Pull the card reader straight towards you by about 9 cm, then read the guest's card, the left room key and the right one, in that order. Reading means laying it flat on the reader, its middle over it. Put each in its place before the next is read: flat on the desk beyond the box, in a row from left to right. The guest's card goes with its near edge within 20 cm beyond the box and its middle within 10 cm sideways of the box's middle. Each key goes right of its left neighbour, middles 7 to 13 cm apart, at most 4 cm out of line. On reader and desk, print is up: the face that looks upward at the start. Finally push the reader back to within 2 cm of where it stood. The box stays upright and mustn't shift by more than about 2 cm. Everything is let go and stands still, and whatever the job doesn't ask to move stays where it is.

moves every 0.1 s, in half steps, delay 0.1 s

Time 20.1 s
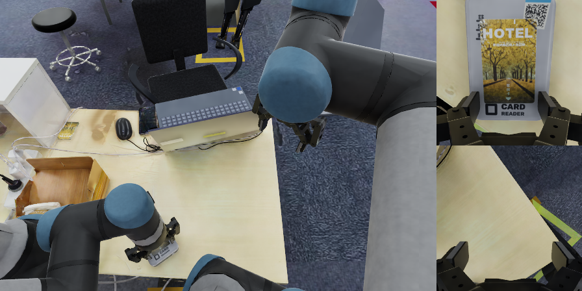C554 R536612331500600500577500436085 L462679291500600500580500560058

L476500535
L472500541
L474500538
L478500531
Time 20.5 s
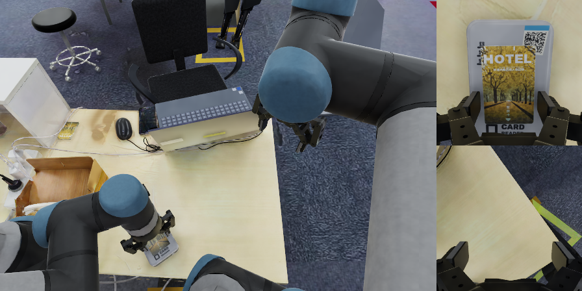C554 R536612331500600500577500436085 L459679296500600500580500560057

L490500515
L497498508
hold
hold
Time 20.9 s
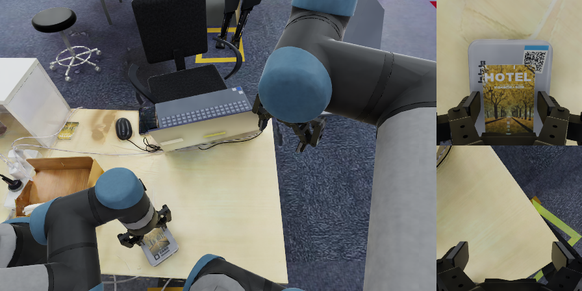C554 R536612331500600500577500436085 L456679299500600500580500560057

hold
hold
hold
L499502502
L500502500
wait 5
L500500500500500500491
L500500500500500500491
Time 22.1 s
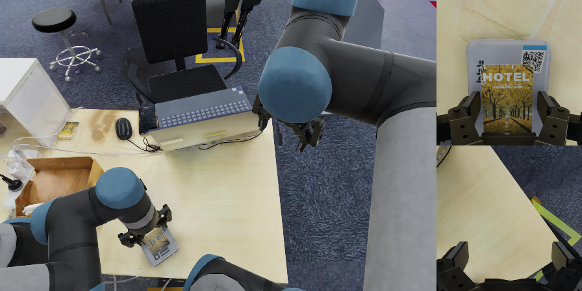C554 R536612331500600500577500436085 L456679300500600500580500561057

L500500500500500500492
L497496501
hold
L497496501
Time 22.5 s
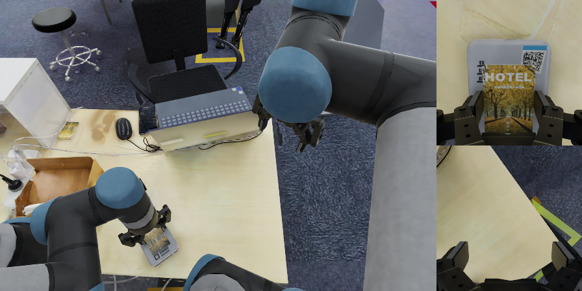C554 R536612331500600500577500436085 L456679300500600500580500561050

hold
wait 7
L501478503500502500490
L499458504500502500490
L486426527501506498490
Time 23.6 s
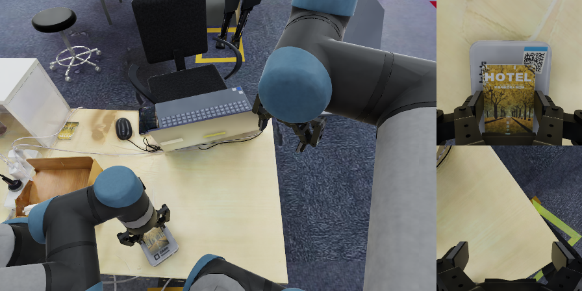C554 R536612331500600500577500436085 L455677300500600500580501560050

L474410545501510498490
L459396571501516498490
L453394579500518500490
L444416600500520500490
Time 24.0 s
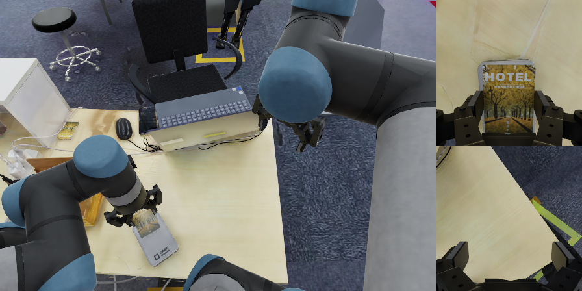C554 R536612331500600500577500436085 L450661308500600500584500554050

L439436611500520500490
L433472622500520500490
L432488623500520500490
L431512625500520500490
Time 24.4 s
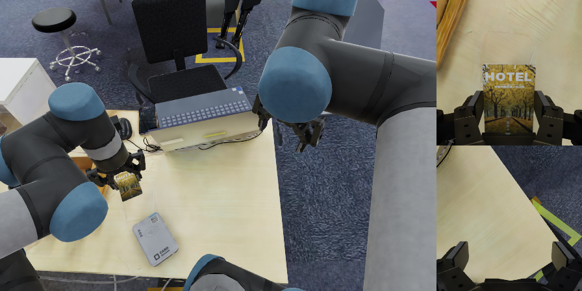C554 R536612331500600500577500436085 L439650328500600500590500544050

L433520626500522500490
L434532624500520500490
L434536624500520500490
L432544621500520500490
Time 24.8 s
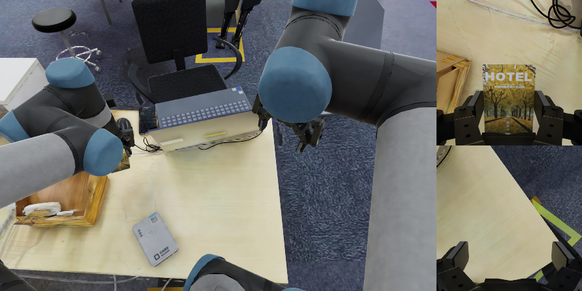C554 R536612331500600500577500436085 L428653348500600500594500533050

L428546618500522500490
L419556597498526499490
L410564579498528499490
L421566499500526500490
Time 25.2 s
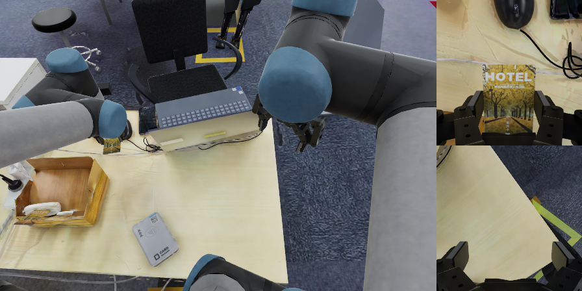C554 R536612331500600500577500436085 L413662370500600500598500517050

L437562433500522500490
L452566411500514500490
L454572444500508500490
L468564480
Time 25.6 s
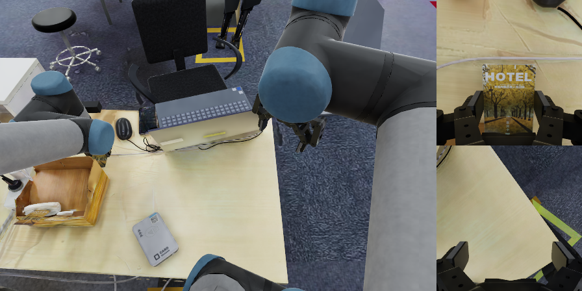C554 R536612331500600500577500436085 L403672363500600499600500505050

L477552491
L487538501
L489534502
L496522499
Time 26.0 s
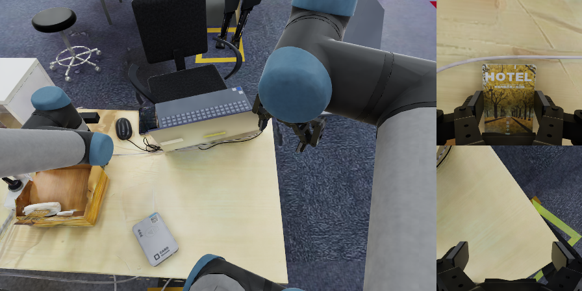C554 R536612331500600500577500436085 L398683361500600500600500504050

L498512499
L499504497500500500516
L499504497500500500516
L499504497500500500516
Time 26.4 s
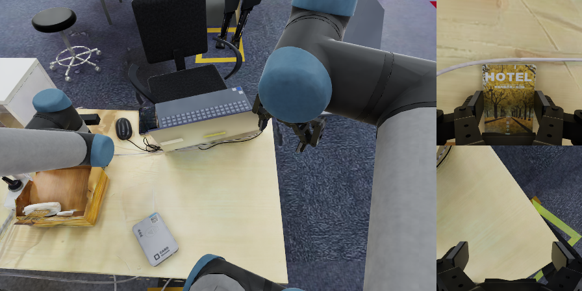C554 R536612331500600500577500436085 L397684361500600500600500504054

L501504498500500500507
hold
hold
hold
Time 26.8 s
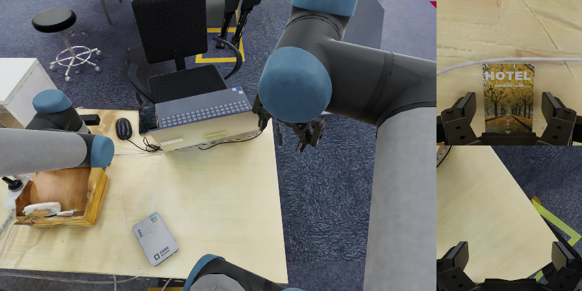C554 R536612331500600500577500436085 L397685361500600500600500504066

hold
L500480500
L500458500
L496416499496484499500
L493390500493468500500
L487368498486434503500
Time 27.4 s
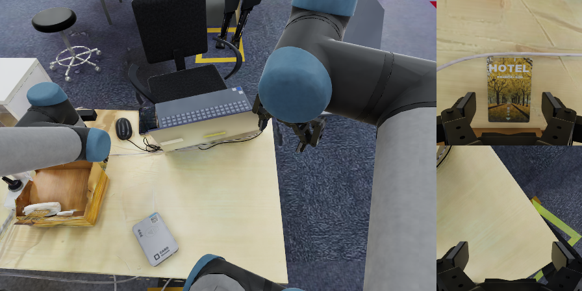C554 R536612331500600500577500436085 L397679360500600499600500506066

L482366498483414508500
L477370491480398511500
L477378487481398514500
L474402470480398518500
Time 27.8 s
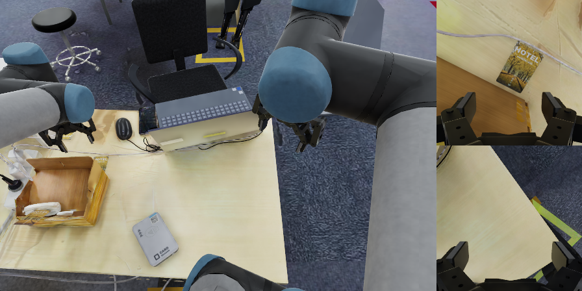C554 R536612331500600500577500436085 L394656359499599488586507551066

L472420459479398520500
L468450441479400524500
L467464431479402527500
L466488419480404532500
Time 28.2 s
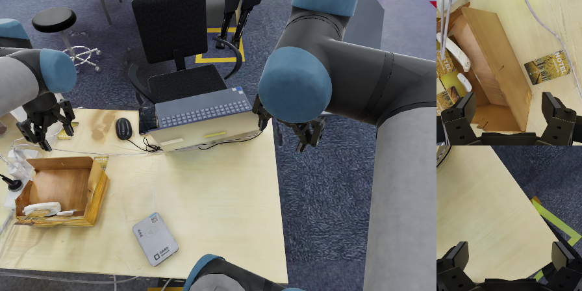C554 R536612331500600500577500436085 L389641351499596472530527592066

L465500410481404535500
L464512405480404540500
L464516405481406542500
L466518411480408547500
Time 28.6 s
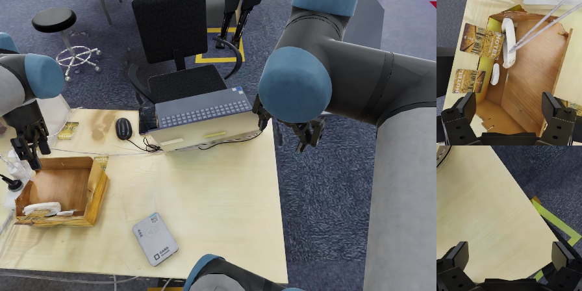C554 R536612331500600500577500436085 L383642335499591459466538586066

L467520417482410548500
L471520429479410551500
L474522439480412554500
L476524450480418557500
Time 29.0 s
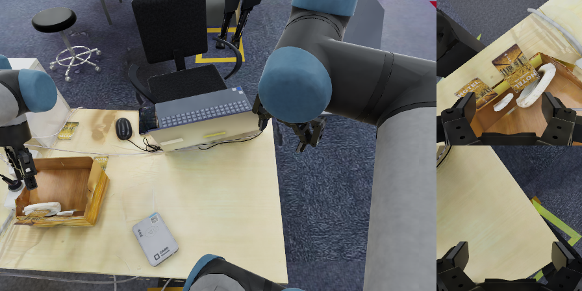C554 R536612331500600500577500436085 L377646321498585447416528547066

L480526452480424557500
L485530458487448540500
L490534462491470523500
L495524475498490506500
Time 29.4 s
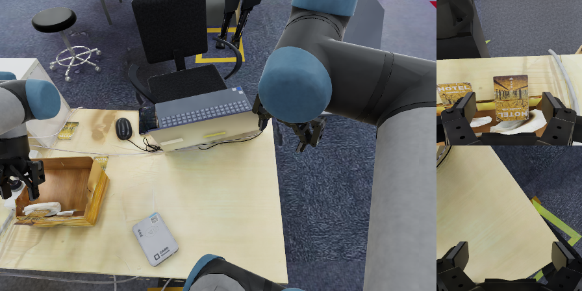C554 R536612331500600500577500436085 L374650314497578438400503508066

L496510488
hold
hold
hold
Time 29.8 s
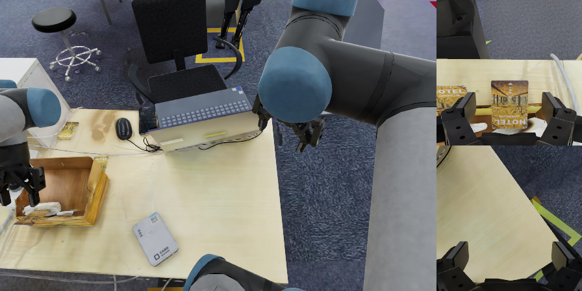C554 R536612331500600500577500436085 L374653311498578437400500503066

hold
L499514487
L500528476
L499544463
L498548457
L498542464
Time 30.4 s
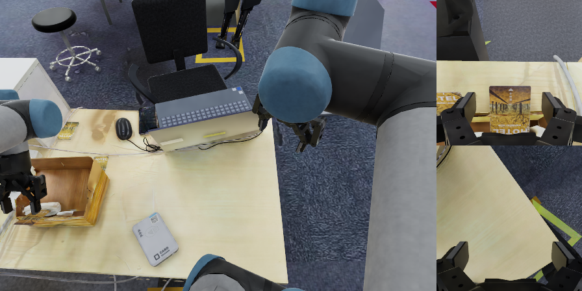C554 R536612331500600500577500436085 L374659306498578437400500503066

L499530473
L498514489
L499506494
L499500502500502500474
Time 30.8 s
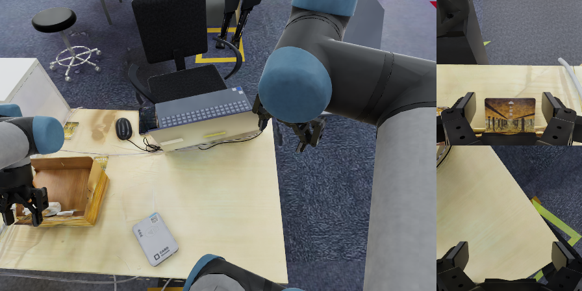C554 R536612331500600500577500436085 L373664301498578437400500503066

L500500500500502500474
L500498500500500500476
L500498500500500500491
L502498501500500500492
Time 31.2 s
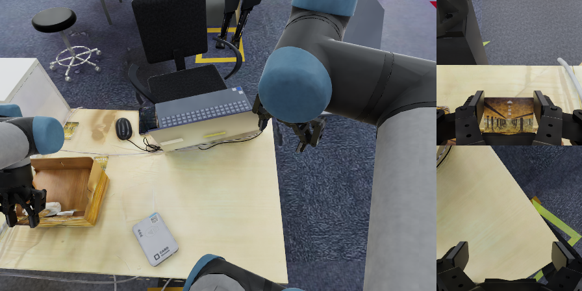C554 R536612331500600500577500436085 L373664301498578437400500504048

L501500503500500500492
L500500500500500500492
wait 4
L500488486
L499474470
L500452451501502498490
L500440444502504497490
L514412476508524481490
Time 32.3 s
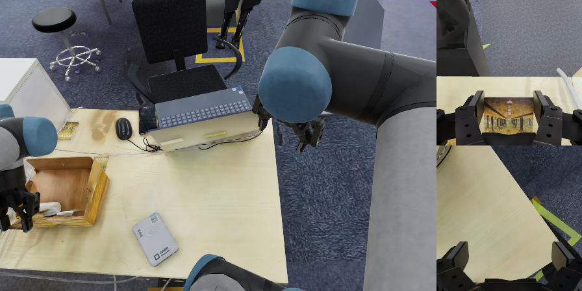C554 R536612331500600500577500436085 L373658296498578437400501504048

L527392514513542467490
L557402541520566453490
L578426539522574450490
L604474528525584449490
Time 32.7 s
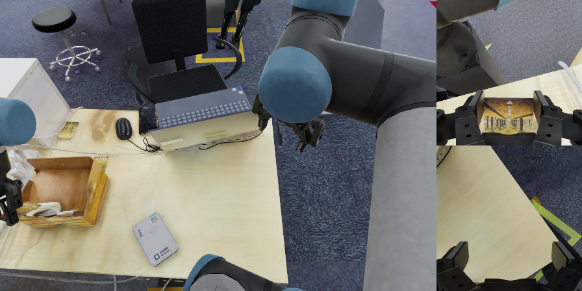C554 R536612331500600500577500436085 L380642298498583445407519532048

L613500522526586452490
L625532513526590455490
L629540511527590458490
L631554507526592462490
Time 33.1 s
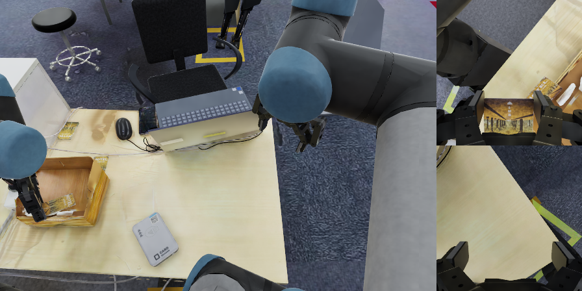C554 R536612331500600500577500436085 L397641301498591458440532573048

L631556507525592467490
L629560506525596471490
L628560505525596474490
L622564506526598479490
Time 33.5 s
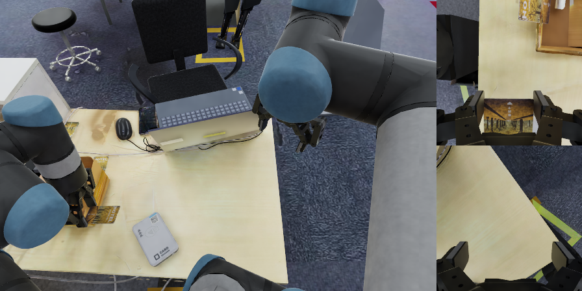C554 R536612331500600500577500436085 L424652303499597477506523597048

L618564506526598484490
L609570507527598489490
L601574509525596493490
L566582506519568496490
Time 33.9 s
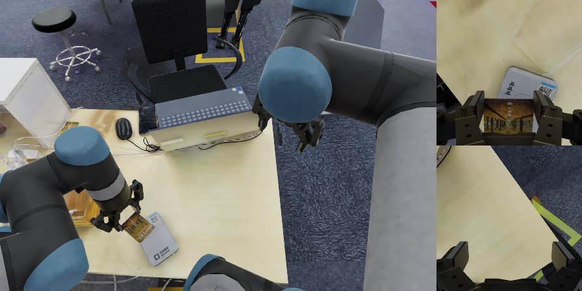C554 R536612331500600500577500436085 L445664305500600493563505578048

L537584503510540500490
L508568498503512499490
L503548499
L498522499
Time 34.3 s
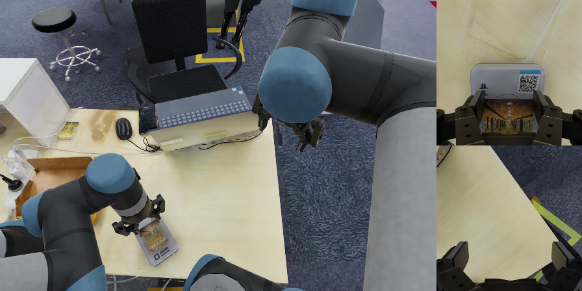C554 R536612331500600500577500436085 L452677305501600500580499560048

L498510499
hold
hold
L498502499500500500514
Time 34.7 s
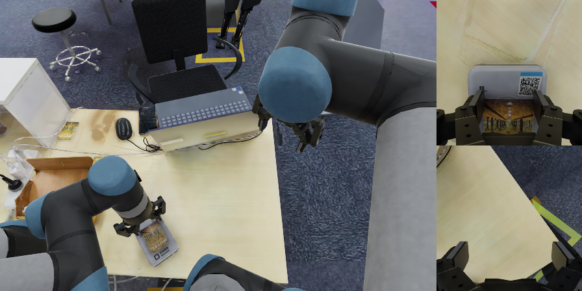C554 R536612331500600500577500436085 L452678305501600500580499560048

L498504499500500500508
L502502494500500500508
L508502488
L514500480
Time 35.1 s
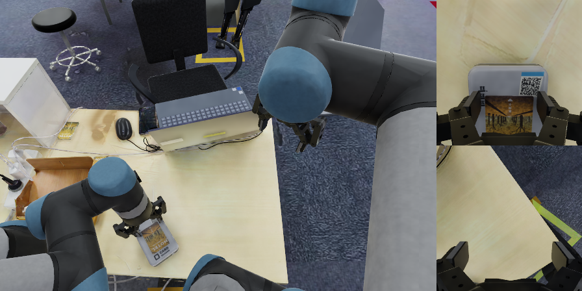C554 R536612331500600500577500436085 L452679305501600500580499560056

L516502477
L514500480
L511500484
L506500492
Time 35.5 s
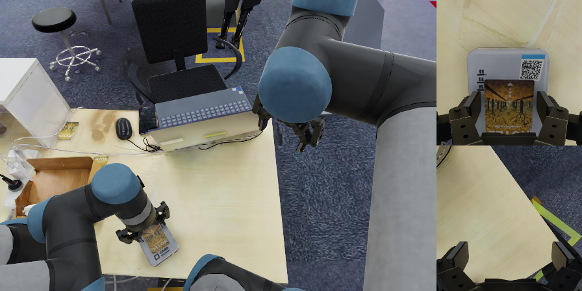C554 R536612331500600500577500436085 L455679301501600500580499560056

L502500497
L500502500
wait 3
L499502502
hold
hold
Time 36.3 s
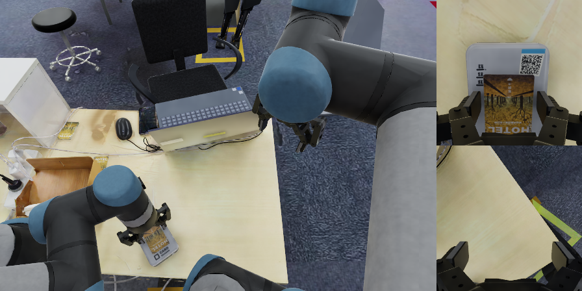C554 R536612331500600500577500436085 L456679300501600500580499560056

hold
hold
hold
L500500500500500500490
L500500500500500500490
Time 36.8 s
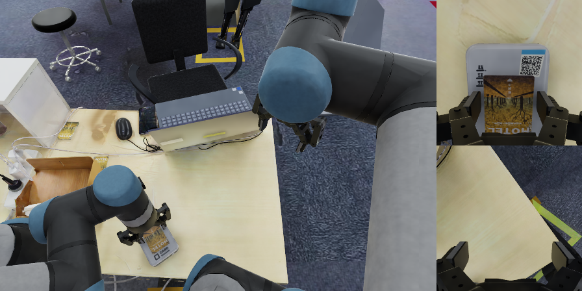C554 R536612331500600500577500436085 L455679301501600500580499560056

L500500500500500500492
L498496499
hold
L500500500
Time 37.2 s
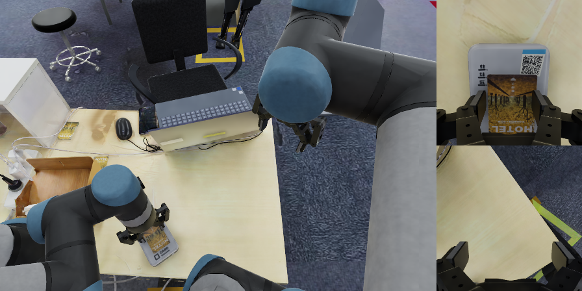C554 R536612331500600500577500436085 L455678300501600500580499560046

hold
hold
hold
hold
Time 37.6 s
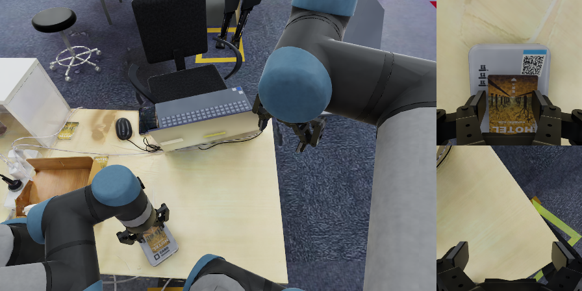C554 R536612331500600500577500436085 L455678300501600500580499560046

L502496501
L502494501
L500494500500500500510
L500496500500500500510
L500498500500500500509
hold
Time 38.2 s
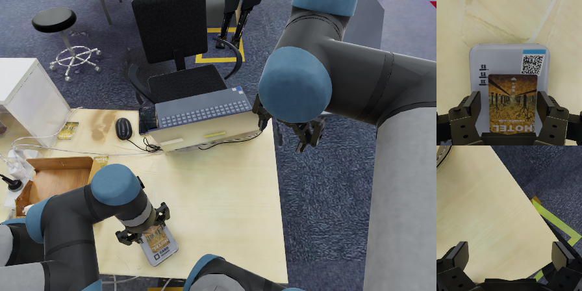C554 R536612331500600500577500436085 L455678300501600500580499560056

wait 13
L500502500
hold
L500504500
L500504500
L500506500
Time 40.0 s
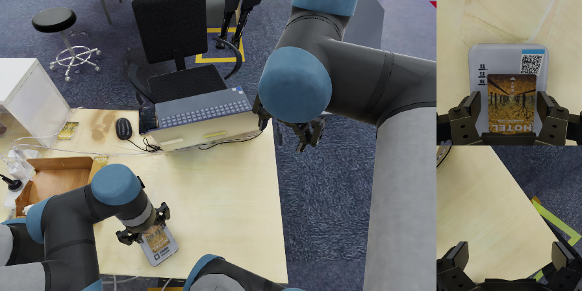C554 R536612331500600500577500436085 L455678300501600500580499560056

L498506499
L498506499
L498506499
L498508499
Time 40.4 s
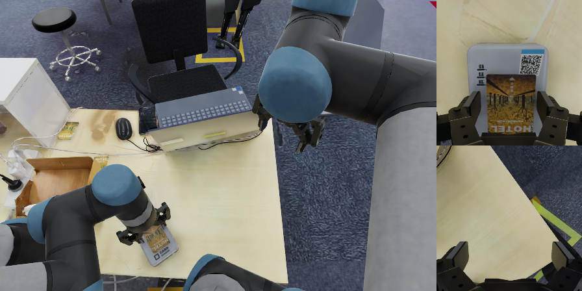C554 R536612331500600500577500436085 L455678301501600500580499560056

L497508498
L497508498
L497506498
L498506499
